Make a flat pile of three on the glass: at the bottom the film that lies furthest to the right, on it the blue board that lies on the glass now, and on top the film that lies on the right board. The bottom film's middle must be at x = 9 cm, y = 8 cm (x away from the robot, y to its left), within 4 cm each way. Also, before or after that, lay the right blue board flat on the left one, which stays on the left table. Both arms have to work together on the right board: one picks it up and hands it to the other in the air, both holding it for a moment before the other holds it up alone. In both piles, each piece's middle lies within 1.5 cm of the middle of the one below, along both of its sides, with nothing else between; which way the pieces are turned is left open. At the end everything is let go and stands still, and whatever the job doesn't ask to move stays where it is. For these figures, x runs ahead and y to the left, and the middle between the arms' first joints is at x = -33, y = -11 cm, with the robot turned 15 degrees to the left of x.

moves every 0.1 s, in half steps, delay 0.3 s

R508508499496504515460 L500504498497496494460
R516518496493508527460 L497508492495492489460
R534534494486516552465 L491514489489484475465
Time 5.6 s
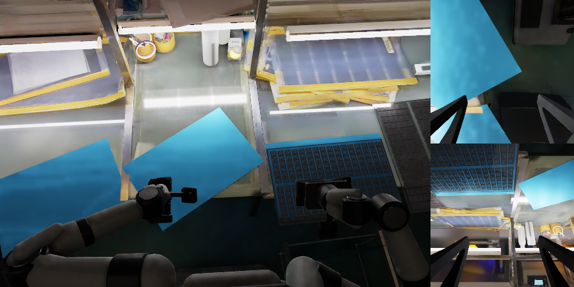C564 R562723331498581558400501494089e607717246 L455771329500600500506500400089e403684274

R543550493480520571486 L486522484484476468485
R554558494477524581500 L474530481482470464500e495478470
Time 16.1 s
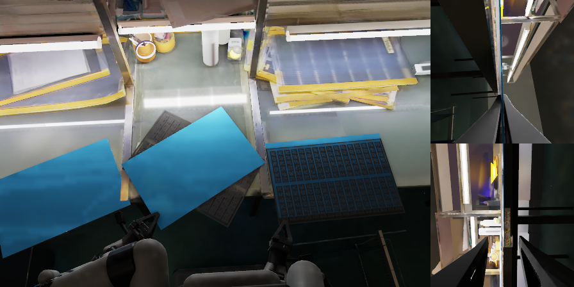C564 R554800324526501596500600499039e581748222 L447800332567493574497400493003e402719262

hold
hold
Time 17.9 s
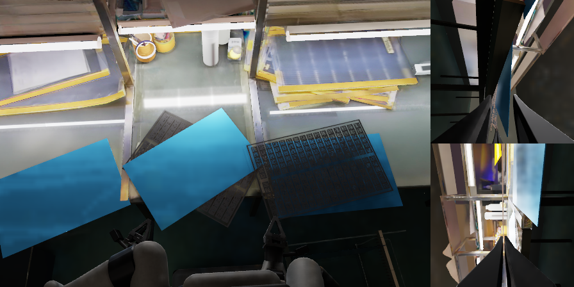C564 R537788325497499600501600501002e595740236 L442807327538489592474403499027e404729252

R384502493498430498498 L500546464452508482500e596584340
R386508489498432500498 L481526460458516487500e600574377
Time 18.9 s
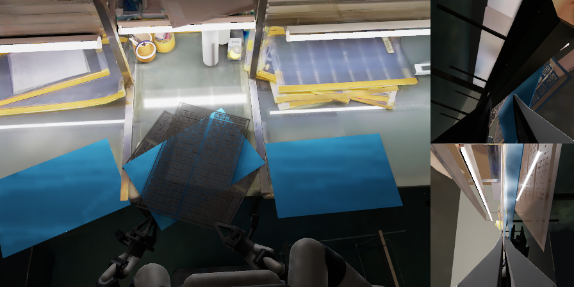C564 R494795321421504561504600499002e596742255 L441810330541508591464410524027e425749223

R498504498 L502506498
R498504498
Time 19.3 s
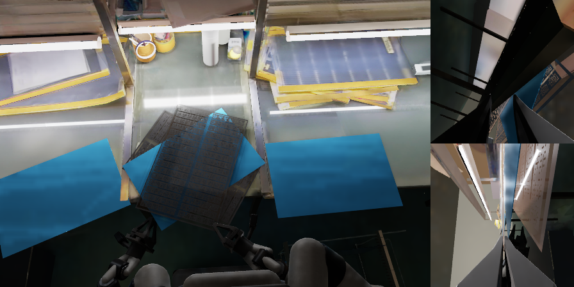C564 R494795321421504561504600498002e596742255 L440812329541510591464410526027e426750223

hold
hold
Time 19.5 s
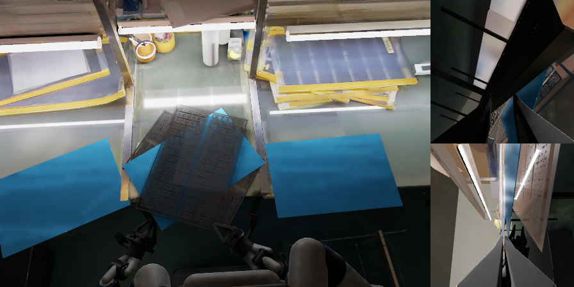C564 R493795321421505561505600499002e596742255 L440812329540510591464410526027e426750222

hold
hold
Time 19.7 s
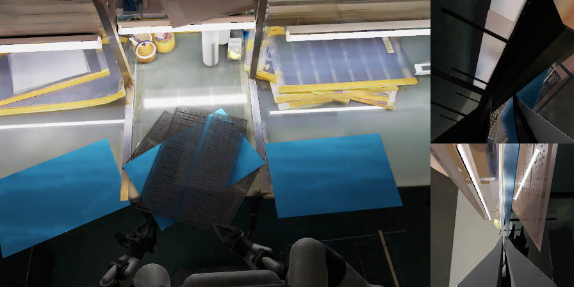C564 R493795321421505561505600499002e596742255 L441812329540510591464410526027e426750222

R498490500497498488526
R498482500493500477526
R496478504492500465519
R499492506488500453500
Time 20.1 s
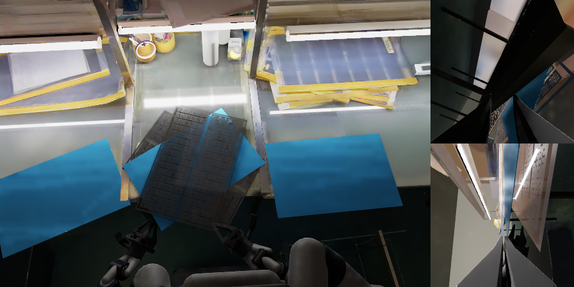C564 R493796320421512560511599496017e596741256 L441812329540510591464410526027e426750222

R501498506488500453500
R503496508491502459500
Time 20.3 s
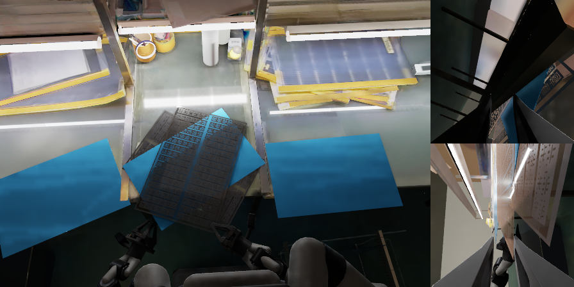C564 R492795320422521559521597493027e597740257 L441812329540510591464410526027e426750222

R513496505495502476500
R518490500499502494500e515472524
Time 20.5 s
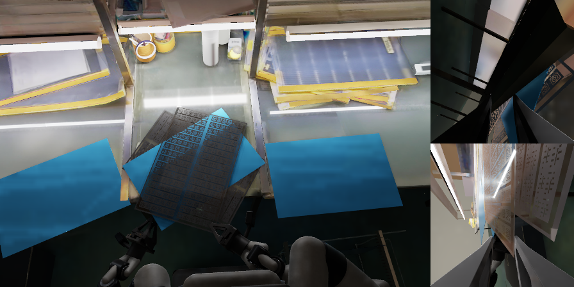C564 R493796319427539556540591488027e597740259 L441812329540510591464410526027e426750222

R534496496502502502500e529454523
R544496497503500508500
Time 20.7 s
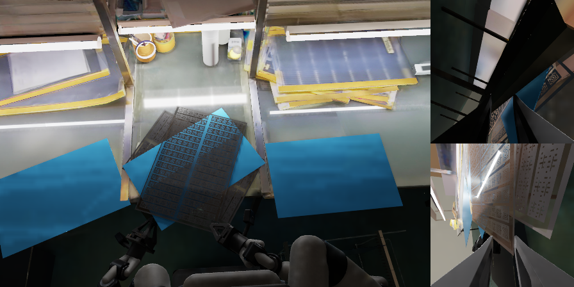C564 R493795319432547556549586486027e597739261 L441812329540510591464410526027e426750222

R581508501503504510500
R605514502505508511500
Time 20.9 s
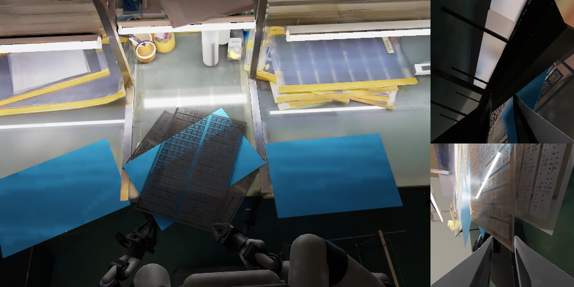C564 R495794318431546556547587487027e599735263 L441812329540510591464410526027e426750222

R629518503506510513500
R639522498504510516500
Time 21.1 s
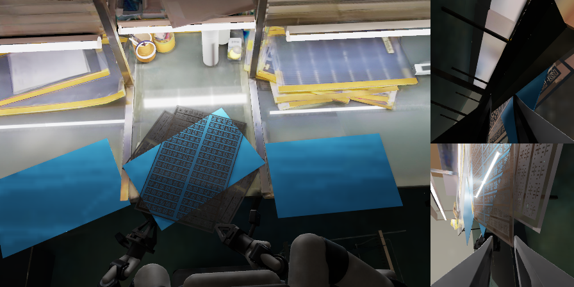C564 R502795319430543557544589488027e603729263 L441812329540510591464410526027e426750222

R649524501505510511500
R649524499503510512500
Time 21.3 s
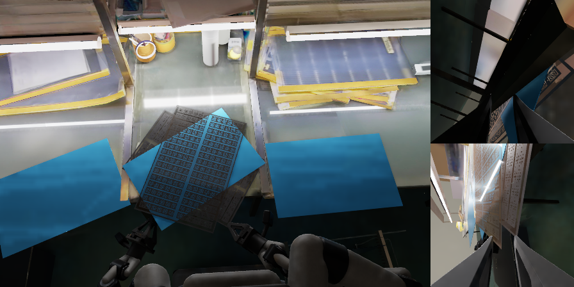C564 R513795320429536560538592489027e607720264 L441812329540510591464410526027e426750222

R645516503504510514500
R644512505506512513500
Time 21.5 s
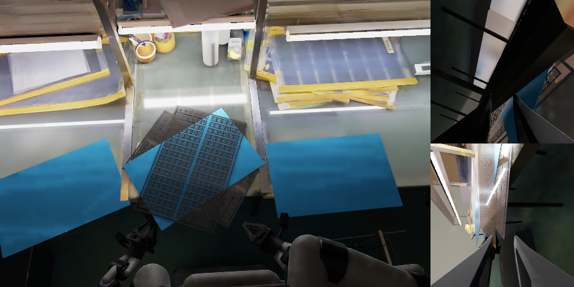C564 R531797321430530565531595491027e610710265 L441812329540510591464410526027e426750222

R642508508506514513500
R640508506506514515500
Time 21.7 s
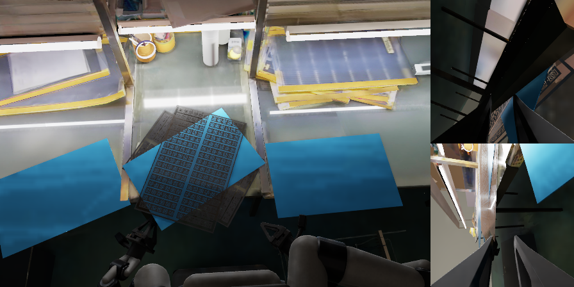C564 R546799321431525568526596491027e611705267 L441812329540510591464410526027e426750222

R642508508506514515500
R642508508506514513500
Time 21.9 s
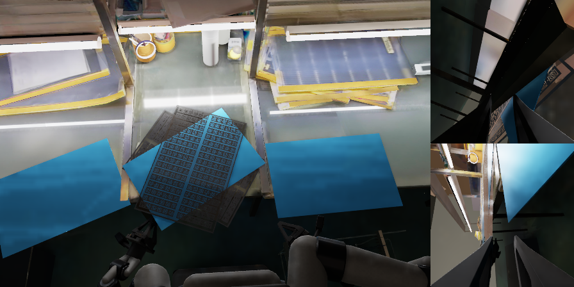C564 R556799322432521570522597492027e611704267 L441812329540510591464410526027e426750222

R639508514506516513500
R633508521506520515500
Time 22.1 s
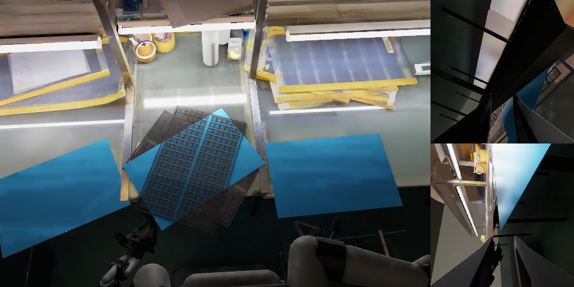C564 R571800323434516574516598494027e611703267 L441812329540510591464410526027e426750222

R615508539506522515500
R601506555508522515500
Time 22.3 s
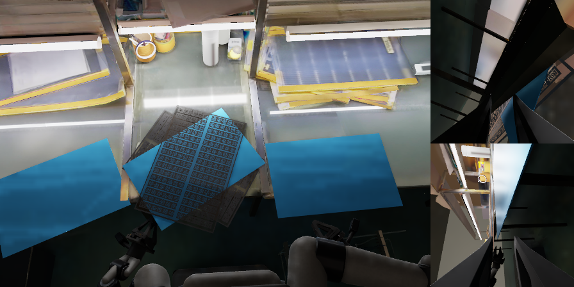C564 R589801325438511578511599495027e611707267 L441812329540510591464410526027e426750222

R561500559510518513500
R528500547507512507500
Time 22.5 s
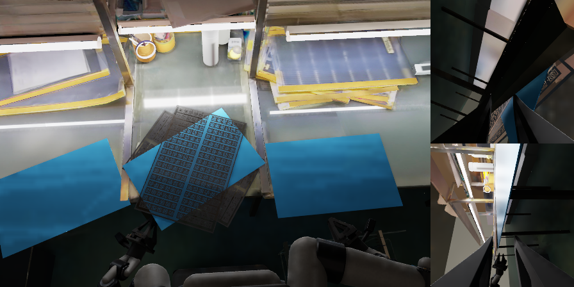C564 R599801328442508581508600495027e611711266 L441812329540510591464410526027e426750222

R501502524503504506500
R500498514
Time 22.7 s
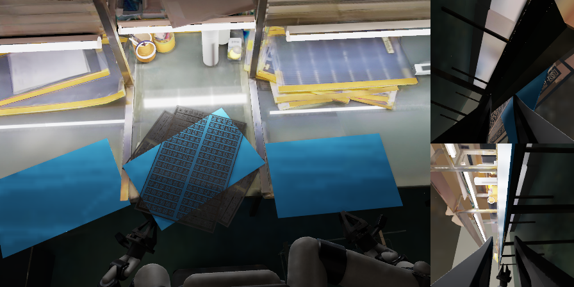C564 R608801335448503585504600499027e610716266 L441812329540510591464410526027e426750222

R506498503
R504496502
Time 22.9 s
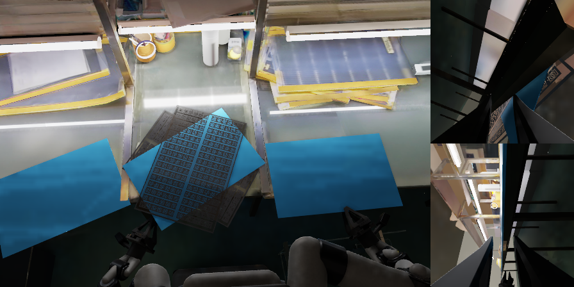C564 R606802337449500586500600500027e609720266 L441812329540510591464410526027e426750222

R504496502
R502496502
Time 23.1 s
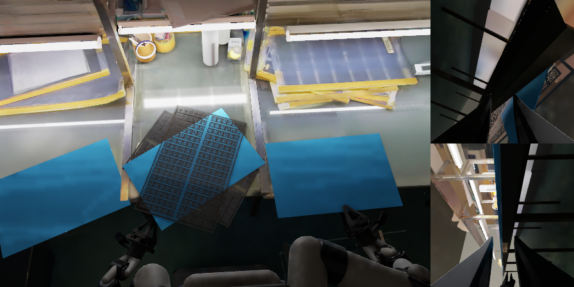C564 R607802337449500586500600500027e609720266 L441812329540510591464410526027e426750222

R502498502
hold
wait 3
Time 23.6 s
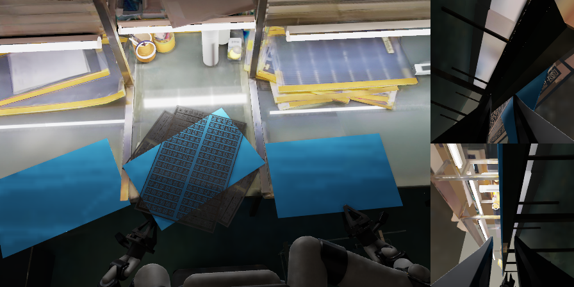C564 R607801338449500586500600500027e609720266 L441812329540510591464410526027e426750222

R500500500500500500472 L500498500500500500528
R500500500500500500472 L500500500500500500528
R500500500500500500487 L500498500500500500516
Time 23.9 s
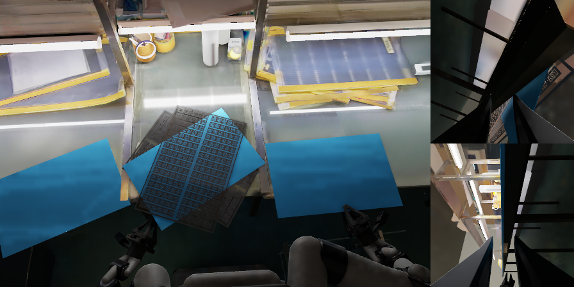C564 R607801338449500586500600500027e609720266 L441812329540510591464410526027e426750222

hold
hold
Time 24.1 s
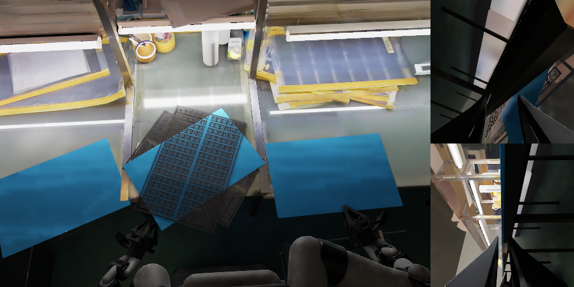C564 R607801338449500586500600501002e609720266 L441812329540510591464410526052e426750222

hold
hold
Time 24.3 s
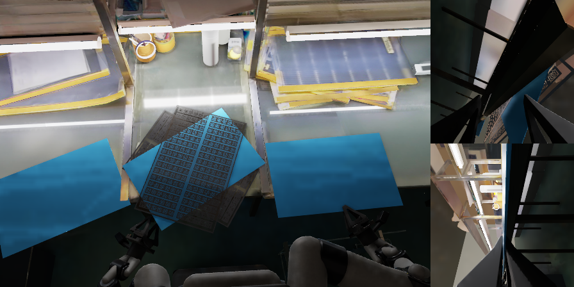C564 R607801338449500586500600501002e609720266 L441812329540510591464410526054e426750222

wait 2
R498484500502498500498
R498468500504494502498
R470444503508484503498 Le528518497
R442426507513476505498 Le538524496
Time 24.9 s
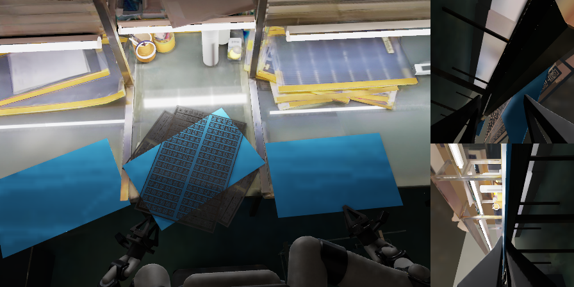C564 R607801338449500586500600500002e609719266 L441812328540510591464410526054e426750222

R405426517513470505497
R390438523510470503497 L500506498
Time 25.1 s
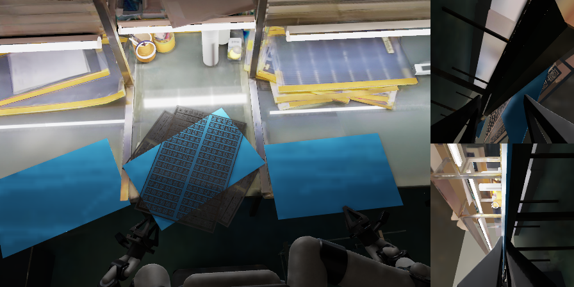C564 R606798336446502584501600498002e610715267 L440812329541511591465410526054e428751222

R386456521506472501497 L498504498e536522500
R383466516504472502497 Le546526501
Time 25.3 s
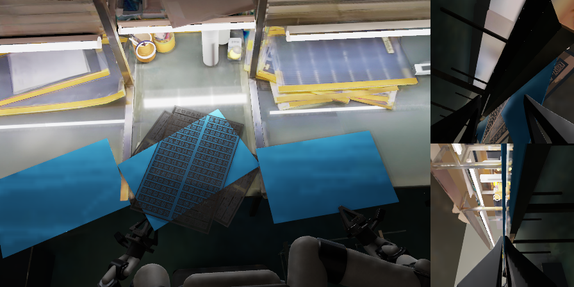C564 R593792337435499576499600501003e611709268 L440812329540510591464410525054e430752221

R383470514502474502497 L493484495504504502500
R381470514504476504497 L490470485508512503500
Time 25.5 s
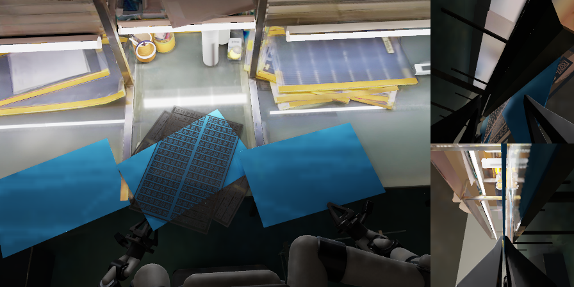C564 R585790338430499571500600501003e611707269 L441813328541511590464411527054e432753221

R379470514506476503497 L482442468515522508500e503496490
R374470511507476505497 L486420453519532510500e504494485
